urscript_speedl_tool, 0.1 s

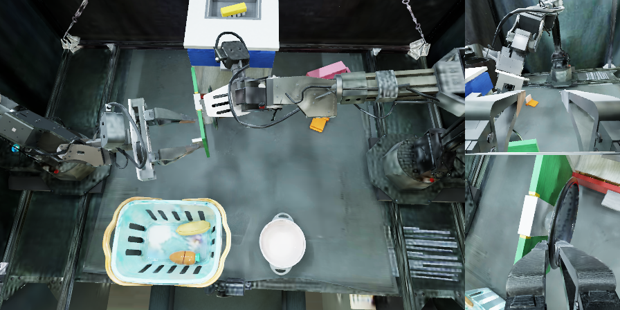R -48 578 328, -52 78 36, 84 37 40, 5. L -82 484 220, 98 6 18, 17 17 -97, 41. Camera 777, -1 94 34, 100 1 0

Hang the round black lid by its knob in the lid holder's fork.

speedl(in_tool([-0.008, 0.006, 0.013, 0.00, 0.00, 0.00]), a=5) # right
rq_move(255) # right
speedl(in_tool([0.000, 0.000, 0.000, 0.00, 0.00, 0.00]), a=5) # left
rq_move(88) # left
